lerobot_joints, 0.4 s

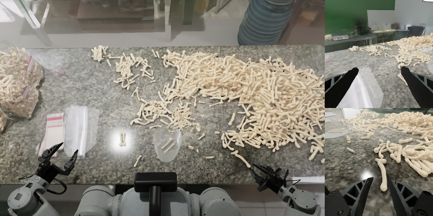R joints -156 -52 146 -95 38 -9 70, 198 -454 61, 68 51 -52, 61 -79 1, 32. L joints 128 -76 -163 -123 -29 28 -77, 257 399 226, 88 -39 -26, -41 -91 -3, 82. Camera -23 -37 1195, 44 2 -90, 0 -100 -2
{"right_j1.pos": -156.1, "right_j2.pos": -52.4, "right_j3.pos": 145.9, "right_j4.pos": -94.5, "right_j5.pos": 37.7, "right_j6.pos": -9.3, "right_j7.pos": 70.0, "right_grip.pos": 39, "left_j1.pos": 128.3, "left_j2.pos": -76.4, "left_j3.pos": -162.7, "left_j4.pos": -123.1, "left_j5.pos": -28.8, "left_j6.pos": 27.9, "left_j7.pos": -76.6, "left_grip.pos": 100}

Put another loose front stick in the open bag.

{"right_j1.pos": -155.6, "right_j2.pos": -52.1, "right_j3.pos": 145.3, "right_j4.pos": -92.7, "right_j5.pos": 38.2, "right_j6.pos": -9.8, "right_j7.pos": 70.2, "right_grip.pos": 40, "left_j1.pos": 128.3, "left_j2.pos": -76.4, "left_j3.pos": -162.7, "left_j4.pos": -123.1, "left_j5.pos": -28.8, "left_j6.pos": 27.9, "left_j7.pos": -76.6, "left_grip.pos": 100}
